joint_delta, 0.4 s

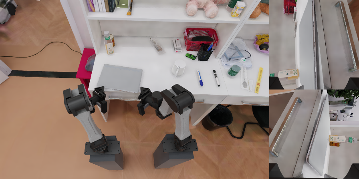R joints 27 115 24 71 -17 -92, 373 -27 30, 67 67 -33, 28 18 94, 43. L joints 23 114 29 45 59 118, 390 251 26, 70 -64 -33, -34 12 -93, 41. Camera -170 47 959, 51 -2 -86, -3 -100 0

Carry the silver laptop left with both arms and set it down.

R497481442495518540499 L538468456482471478501
